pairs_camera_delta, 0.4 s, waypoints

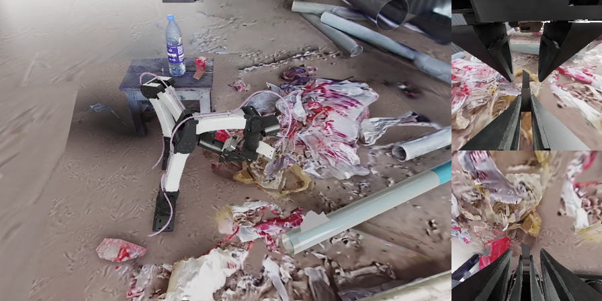R 106 27 1299, 4 55 83, -33 79 -51, 41. L 71 29 1325, 92 38 0, -33 80 -50, 13. Camera 1075, -1 -74 -67

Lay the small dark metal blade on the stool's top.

R: position x=+1 y=-9 z=-36 rotation rx=-2.6 ry=+2.9 rz=-3.7 grip=+1 | L: position x=-1 y=+0 z=+1 rotation rx=+0.1 ry=-0.2 rz=-0.2 grip=-6
